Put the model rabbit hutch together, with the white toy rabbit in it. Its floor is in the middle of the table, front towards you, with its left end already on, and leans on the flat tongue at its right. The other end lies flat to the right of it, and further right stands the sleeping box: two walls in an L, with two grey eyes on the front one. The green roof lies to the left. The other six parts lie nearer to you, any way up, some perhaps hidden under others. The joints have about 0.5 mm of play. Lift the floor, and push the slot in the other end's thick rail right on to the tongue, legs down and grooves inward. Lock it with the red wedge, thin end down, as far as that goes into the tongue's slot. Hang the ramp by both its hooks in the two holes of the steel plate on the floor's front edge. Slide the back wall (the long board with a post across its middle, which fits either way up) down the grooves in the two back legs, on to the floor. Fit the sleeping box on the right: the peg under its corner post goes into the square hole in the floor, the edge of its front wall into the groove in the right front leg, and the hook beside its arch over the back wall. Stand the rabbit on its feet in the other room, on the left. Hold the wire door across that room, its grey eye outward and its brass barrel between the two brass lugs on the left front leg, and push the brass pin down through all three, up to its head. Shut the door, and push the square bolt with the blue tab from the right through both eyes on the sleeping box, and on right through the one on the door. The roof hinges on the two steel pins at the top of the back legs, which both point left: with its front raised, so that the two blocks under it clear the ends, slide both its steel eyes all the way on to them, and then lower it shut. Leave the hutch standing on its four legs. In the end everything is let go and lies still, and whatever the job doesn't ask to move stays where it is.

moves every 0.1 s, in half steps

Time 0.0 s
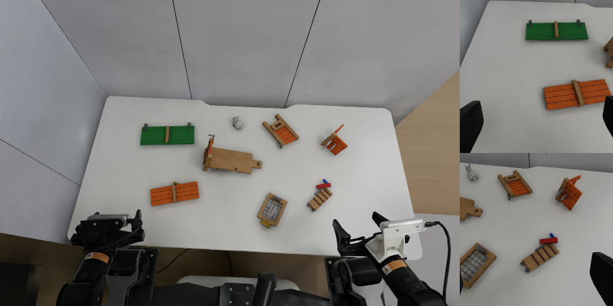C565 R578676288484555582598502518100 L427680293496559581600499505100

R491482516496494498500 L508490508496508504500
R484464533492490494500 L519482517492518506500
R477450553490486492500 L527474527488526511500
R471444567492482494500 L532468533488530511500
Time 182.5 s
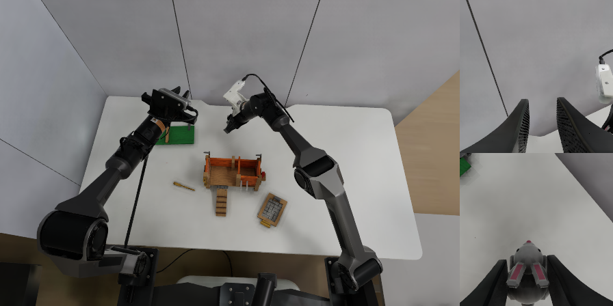C565 R500718385461588527562503579030 L466665380540522589590509457022

R463434392490488492500
R471446399492490492500
R478456409494492494500
R482468419494494494500
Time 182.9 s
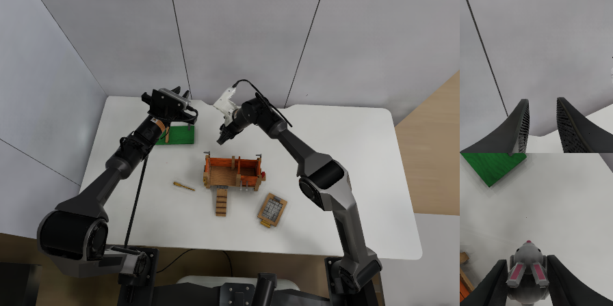C565 R495708369463591521557504582030 L466665380540522589590509457022

R484474419494494494500
R486476417496496494500
R488476418498496494500
R484488419
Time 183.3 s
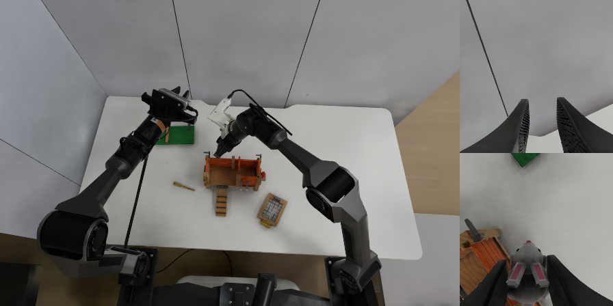C565 R493704355466593517555505583030 L466665380540522589590509457022

R480498421502498496500
R480506423
R481524429502498498500
R481536437
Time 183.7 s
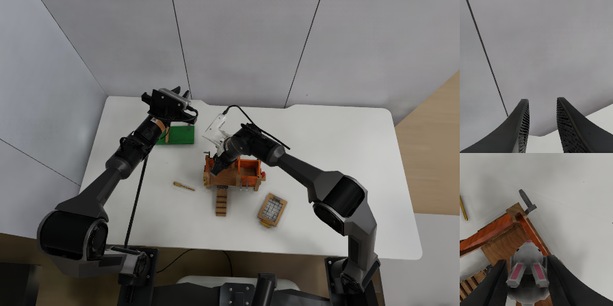C565 R491707341468593517554503584030 L466665380540522589590509457022

R483542447504498500500
R486528469
R490526490
R492526506
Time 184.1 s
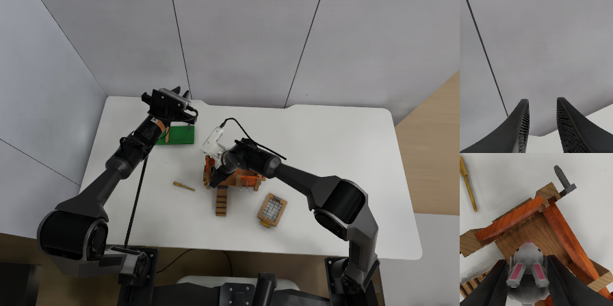C565 R490712336469593518553502584030 L466665380540522589590509457022

R494532510
R496536508
R500538508
R500534506
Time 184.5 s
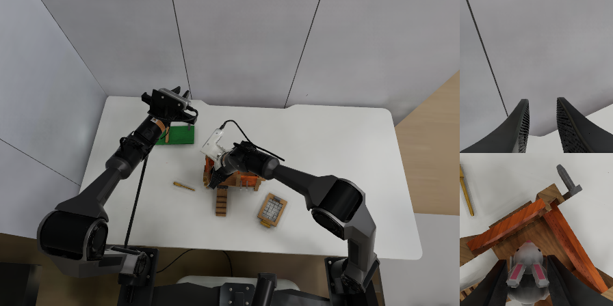C565 R489716336468593519554502584030 L466665380540522589590509457022

R500530508
R500530508
R500530506
R500528506
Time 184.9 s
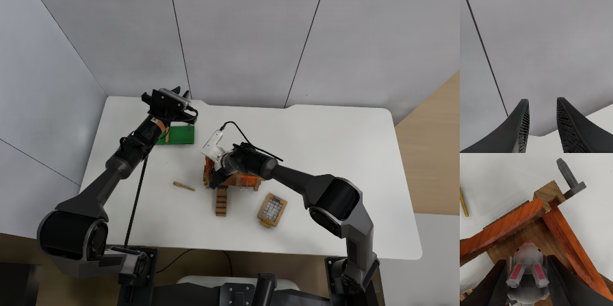C565 R489719337468593519554501584030 L466665380540522589590509457022

R500522504
R500516504
R500514502
R500512502
R500512502
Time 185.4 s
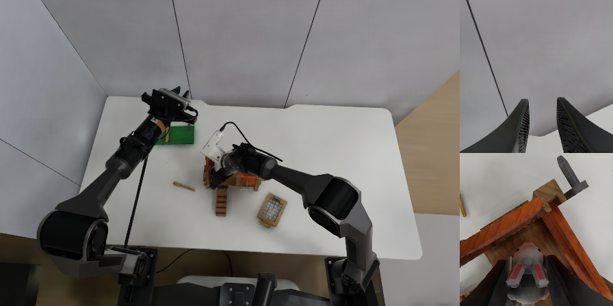C565 R489720337468593519553501585030 L466665380540522589590509457022

R500512502
R500510502
R500506502
hold
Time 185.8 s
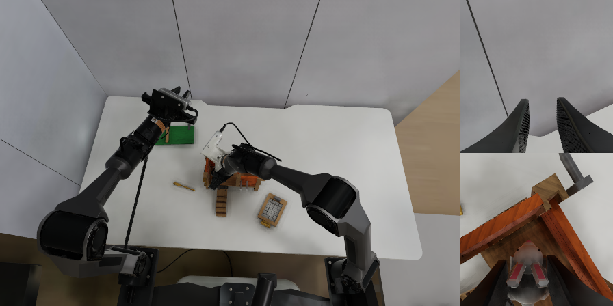C565 R489721337469593518553501585030 L466665380540522589590509457022

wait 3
R500502500
R498508500
R498512498502498498500
R498514498
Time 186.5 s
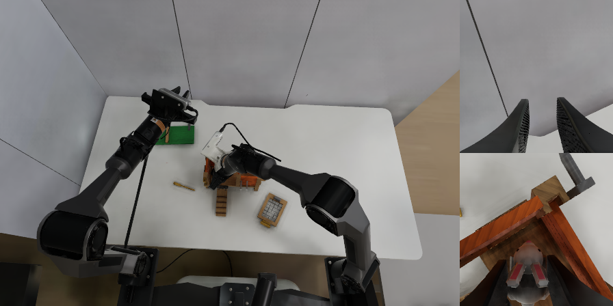C565 R489722338468593519553501585030 L466665380540522589590509457022

R500514500
R504514500
R504510500
R504508500
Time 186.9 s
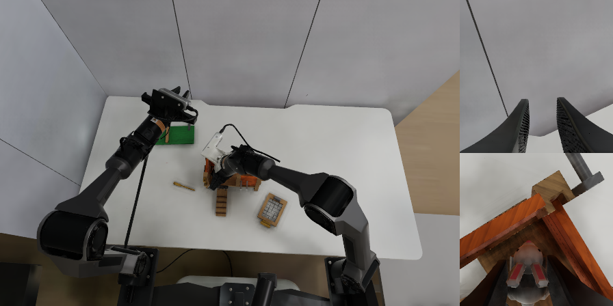C565 R489724338468593519553501585030 L466665380540522589590509457022

R504504500
R504502500
R504502500
hold
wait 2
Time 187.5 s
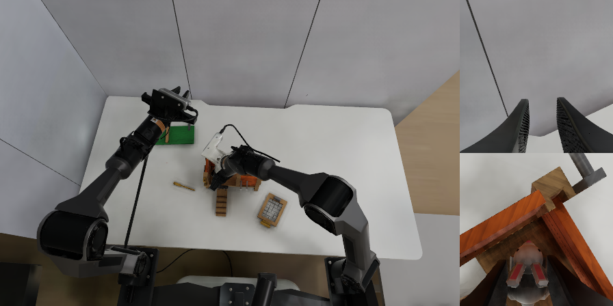C565 R489724338469593519553501585030 L466665380540522589590509457022

hold
hold
R500500500500500500514 L502500500500500500512
R500500500500500500511 L500500500500500500512
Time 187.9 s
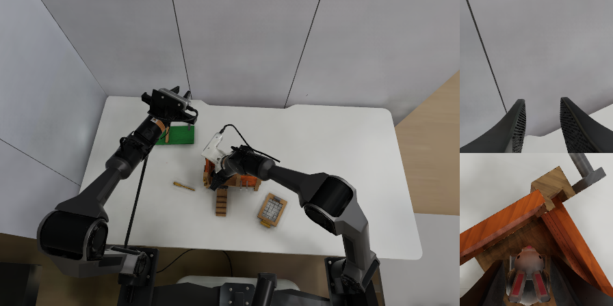C565 R489724338469593519553501585038 L466665380540522589590509457031

R500500500500500500505 L500500500500500500506
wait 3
R506472496
R512444491
R526424501500506504500
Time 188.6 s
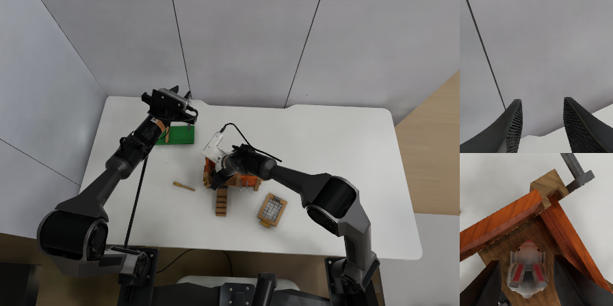C565 R490720337468593519553500585041 L466665380540522589590509457034

R537414512500510506500
R541418520500512506500
R547426524498514506500
R549428524498516508500
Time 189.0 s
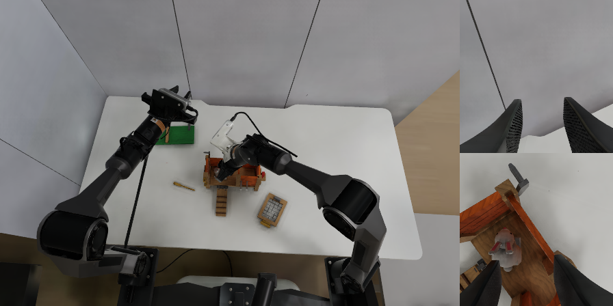C565 R497708341467592523558501581041 L466665380540522589590509457034

R549424526500516510500
R549422524503514512500
R551426520503514512500
R555428517502514510500
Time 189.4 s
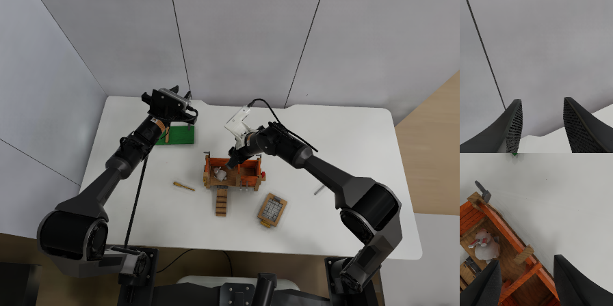C565 R505696347464589528565502576041 L466665380540522589590509457034

R557430513502514510500 L514506501498502506500
R559430509502514510500 L530510505497504514500
R558430507502514510500 L542516506497504518500
R538452500500508506500 L534518504495504514500
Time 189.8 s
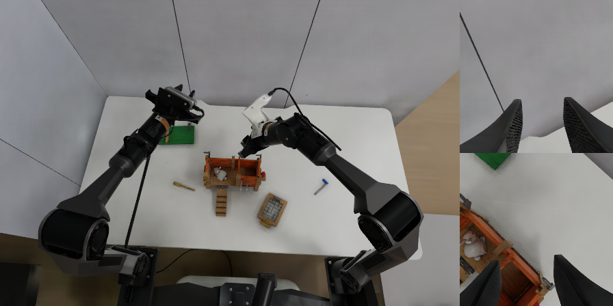C565 R514685350462586534572503570041 L469665381540525588588515456034

R540454498500508506500 L544528502493506518500
R546448498500510508500 L556532499489508523500
R554436497502512510500 L572536497489512529500
R560430495504514510500 L576538490487514529500
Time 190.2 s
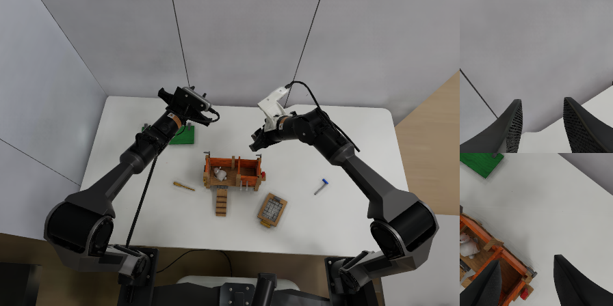C565 R522677352461584539576505565041 L478668380541533585584524451034

R562430491504512510500 L575540484487516529500
R561432487504512510500 L577540480487516529500
R539456488502508508500 L551532486491512520500
R539456484502508508500 L551532480491514520500
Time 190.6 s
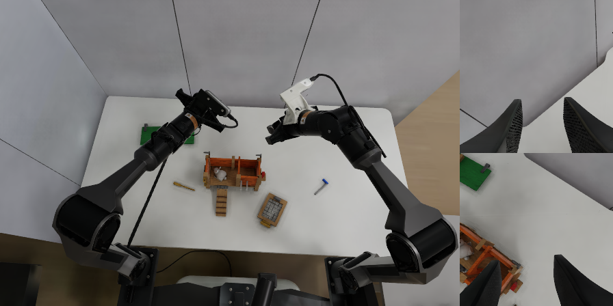C565 R532667352461580545580506559041 L489672378543542580576531443034

R545452482504508508500 L557532475491516522500
R557442477504512510500 L571536469489520527500
R539456482504508508500 L551530476491516518500
R537456476504508506500 L551530472491516518500
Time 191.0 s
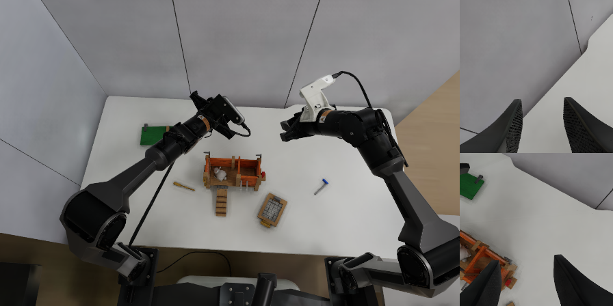C565 R540659350461577551584507554041 L497675374545550574567536435034

R543452472504508506500 L554532465491518518500
R555444467506510508500 L568534457489522521500
R537458474504506508500 L549528468491516516500
R535458470504506508500 L546530466491516516500
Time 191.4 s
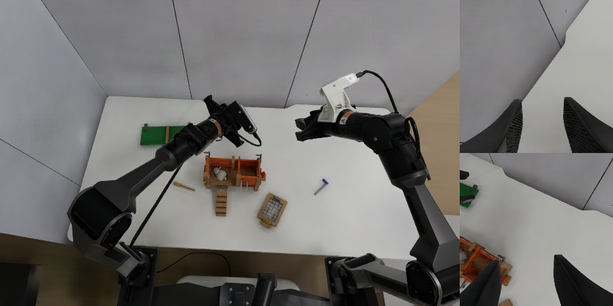C565 R548651347462573556587507550041 L506678368547557567557539427034

R538454464506508508500 L550532460491520518500
R550446458508512508500 L560536449489524521500
R532460466506506506500 L544530462491518516500
R530462463506506506500 L542532462491518516500
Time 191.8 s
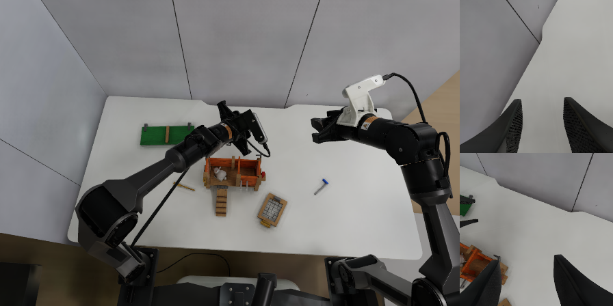C565 R555644342463569562589507544041 L513681362548564560545540420034

R534458454506508506500 L544534458491520516500
R541450446508510506500 L552538447489524519500
R528462459506506506500 L557546441487528523500
R511480475 L557552437485530525500
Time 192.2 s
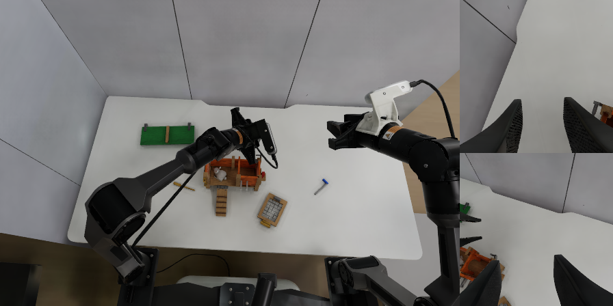C565 R562637336466565567592507539041 L521686355549572550530540413034

R497494488 L547548446487526521500
R494498492 L543554446485526521500
R494498492 L543560446485528523500
R496496492 L536554452487526519500
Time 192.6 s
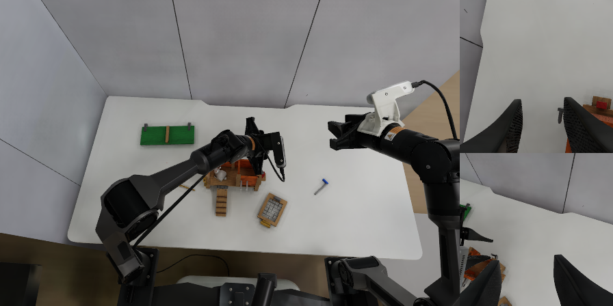C565 R562637336465565567591508540041 L528693347547580537513536408034

R496498492 L536560448485528521500
R496498496 L535566446483530521500
L532558450485526519500
L529564447485528517500
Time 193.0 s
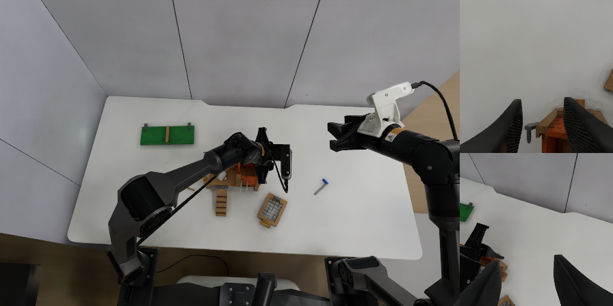C565 R561637335464565567591509540041 L533701340544586524496529404034

L529566445483530517500
L526558451485526515500
L525562445483528517500
L527566439481530517500
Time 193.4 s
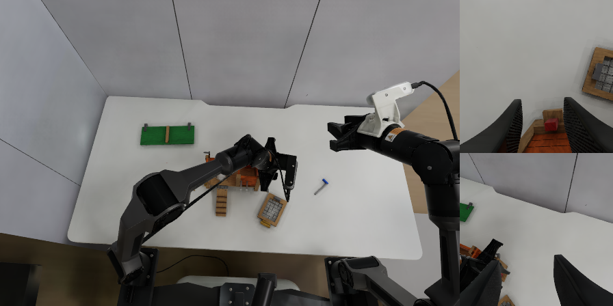C565 R561637335464565567591509540041 L538710333540591511481520404034

L521556445483528515500
L519558441483530513500
L517556441482530511500
L517552443482528511500
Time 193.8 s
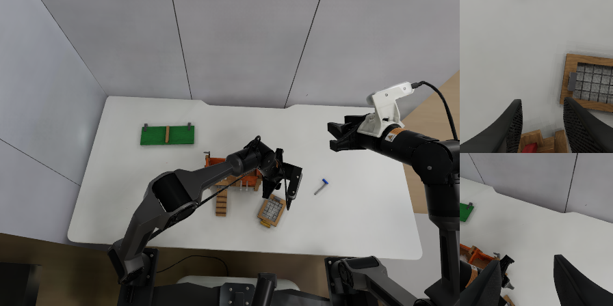C565 R561637335464565567591509540041 L541717327536593499468512406034

L514550449484524509500
L510546459488518507500
L506540468490514504500
L505534472492510504500
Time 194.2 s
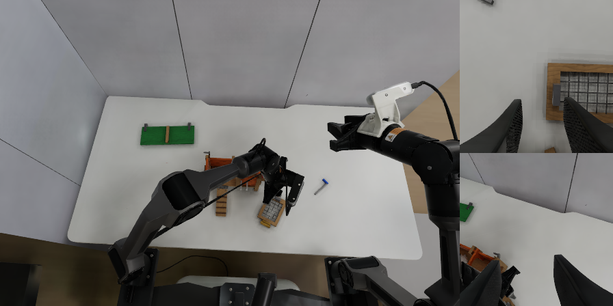C565 R561637335464565567591509540041 L543724321533594489458505409034

L505530476494508504500
L505526478494508504500
L505524478494508504500
L503524478494508504500
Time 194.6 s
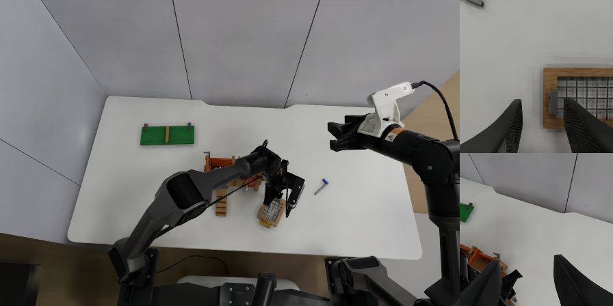C565 R561637335464565567591509540041 L544727320533594487456503410034

L503524478494508504500
L501520480496506504500
L499516482496506504500
L499512484496504502500
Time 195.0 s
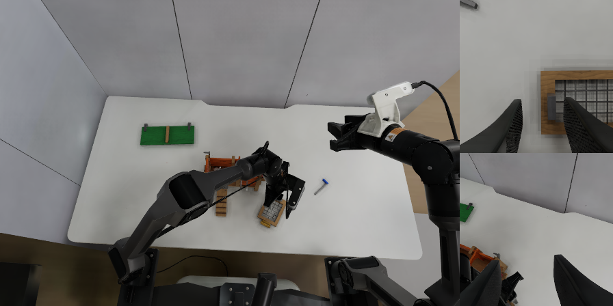C565 R561637335464565567591509540041 L544729319532594486454502411034

L499510486
L497512486
L497512486496504504500
L497510488
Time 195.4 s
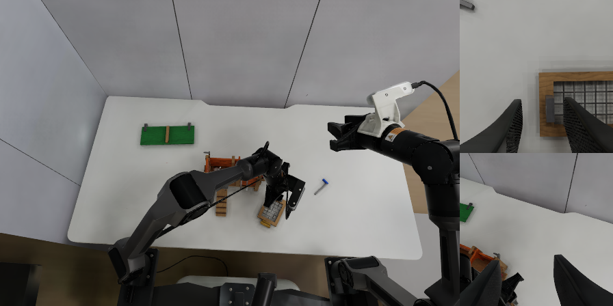C565 R561637335464565567591509540041 L544729318532594485453501411034

L498508490
L500502494
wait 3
L500512498
L500522496500500502500
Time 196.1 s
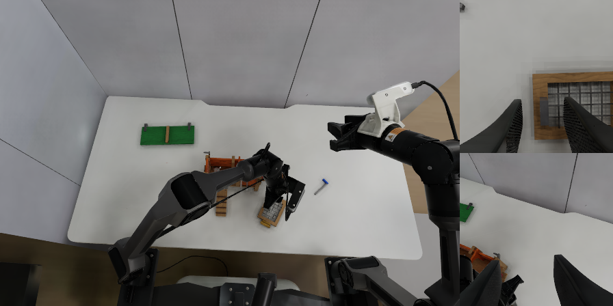C565 R561637335464565567591509540041 L544730317530594483452500412034

L500530494
L500528494498500504500
L502524498
L504520502
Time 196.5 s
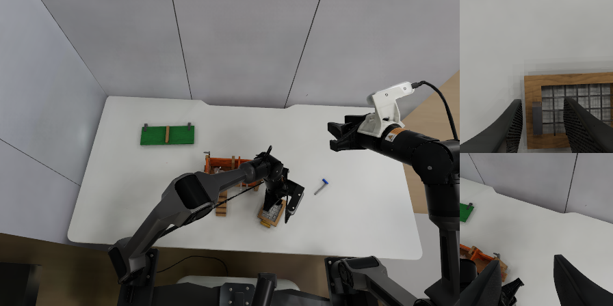C565 R561637335464565567591509540041 L543735316528594482452497412034

L506516504
L508516506
L508516506
L508512506
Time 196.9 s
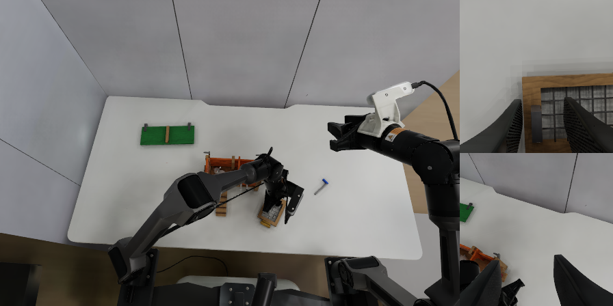C565 R561637335464565567591509540041 L543738316527594481452496412034

L508506506
L506502506
L506500504
L506498506
L506498506
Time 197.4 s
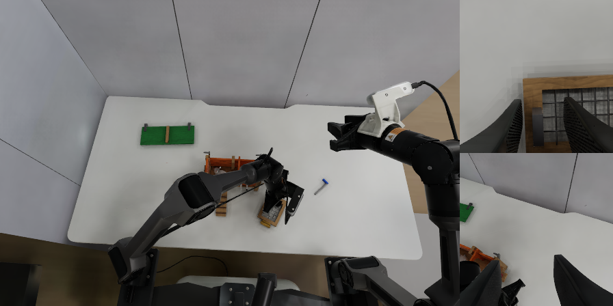C565 R561637335464565567591509540041 L544738316528594482452497412034

L504500504
hold
hold
hold
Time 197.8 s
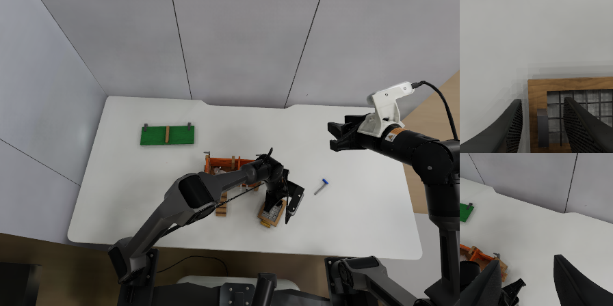C565 R561637335464565567591509540041 L544738316529594483452498412034

hold
hold
L498500500500500500471
L498500500500500500471
L498500500500500500485
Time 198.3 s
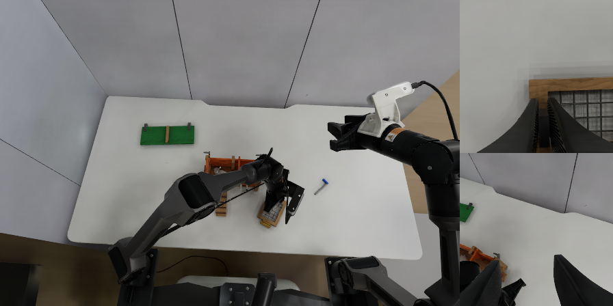C565 R561637335464565567591509540041 L545738316529594483452498412008

hold
hold
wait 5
R500500500500500500483 L500470498500500500493
R502500500500500500483 L500440498502500498493
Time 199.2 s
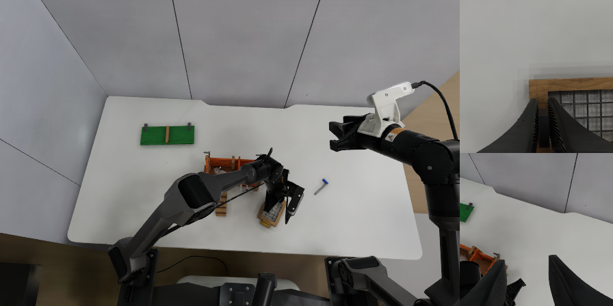C565 R561637335464565567591509540029 L544737316529594483452499412008

R502500500500500500491 L502444500502500498493
R500500498 L526438493508508490493
L549440486513516483493
L553444483513518481493
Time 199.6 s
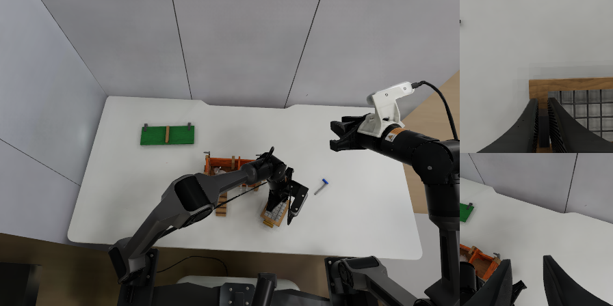C565 R561637335464565567591509540024 L548730314532593484448503414008

L563438481517520477493
L571436481519520473493
L567440485517516473493
L569434479519518471493
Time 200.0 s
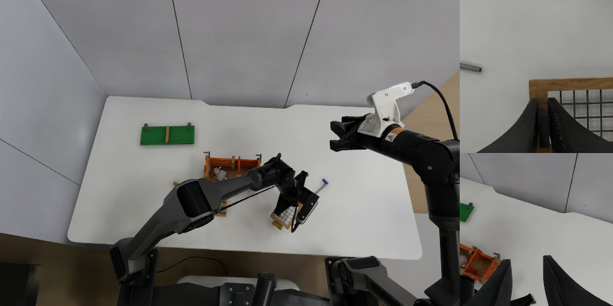C565 R561637335464565567591509540024 L556725311540591487440515422008

L571428477521518471493
L563432481519516473493
L561424477521518473493
L559416475525522473493
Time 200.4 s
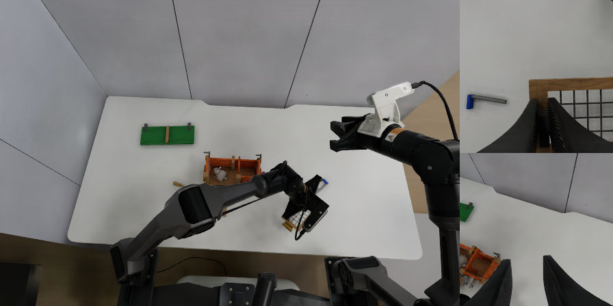C565 R561637335464565567591509540024 L565718306549587490434529431008

L545428484521516477493
L533426488527518481493
L522422495533520482493
L496424508540524490493
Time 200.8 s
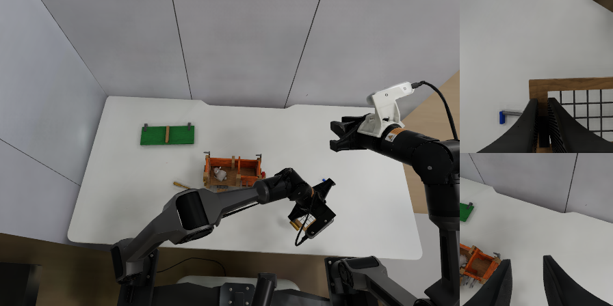C565 R561637335464565567591509540024 L569709303555583495429543444008

L475428519544522496493
L452442534542518504493
L438452545543516510493
L452462538532510508493
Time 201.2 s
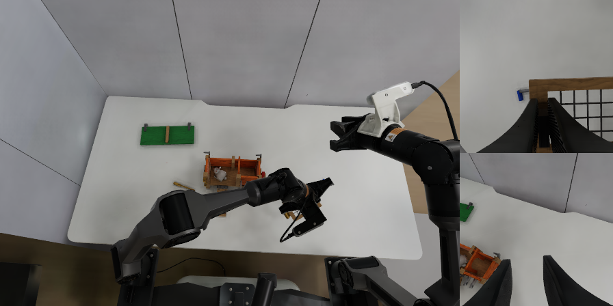C565 R561637335464565567591509540024 L562702307552585507422551463008

L446466541531508511493
L434468545529506513493
L436470545527504513493
L432468549529504515493
